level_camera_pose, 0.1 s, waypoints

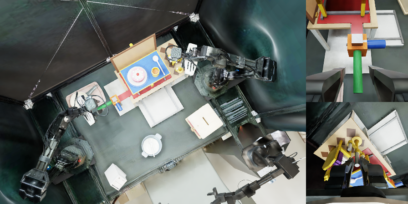R 156 1173 356, -34 94 5, -16 -1 -99, 11. L -266 1214 149, 61 71 35, 49 1 -87, 35. Camera 1459, 0 99 14, 100 0 0
R539793339466594505484499401011 L434803287561571535549501413035

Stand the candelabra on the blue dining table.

R539793339466594505485500401002 L434803287561571535549501413036
